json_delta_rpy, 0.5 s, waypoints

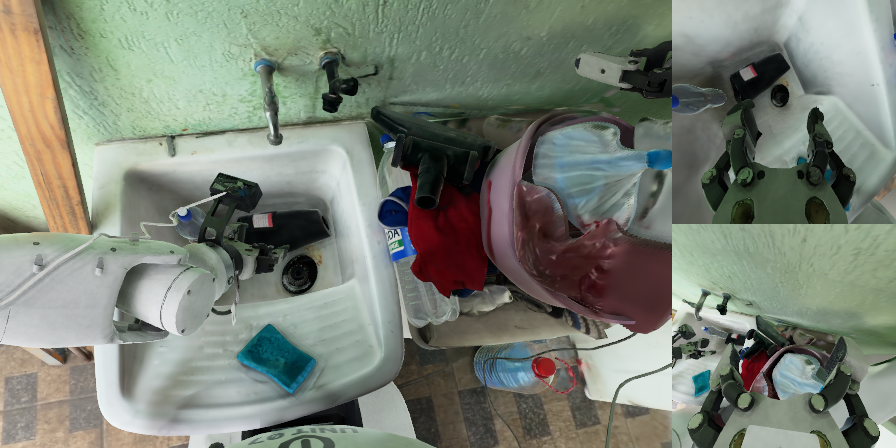R 455 -341 661, 79 23 -57, 29 -96 2, 120. L 370 52 282, 41 -42 -81, -40 -88 25, 68. Camera 186 3 984, 29 -10 -95, -8 -99 8

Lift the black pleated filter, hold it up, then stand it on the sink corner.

{"left": {"position": {"x": -4.8, "y": -28.9, "z": -1.9}, "rotation": {"roll": 14.9, "pitch": -10.7, "yaw": -35.3}}}
